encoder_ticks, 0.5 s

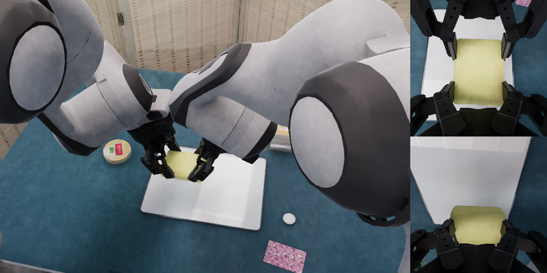R joints 21 19 13 -129 43 154 37, 458 103 110, -3 43 -90, -100 -6 0, 62. L joints -18 7 13 -144 -50 144 78, 454 161 109, 3 -42 -91, -100 -8 1, 63. Camera -104 -54 851, 65 16 -74, 24 -97 0
2289,2260,2196,577,2541,3798,2463,62,1843,2126,2202,408,1484,3689,2936,63

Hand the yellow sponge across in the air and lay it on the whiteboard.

2289,2260,2197,576,2542,3799,2461,22,1842,2125,2202,407,1483,3691,2938,85
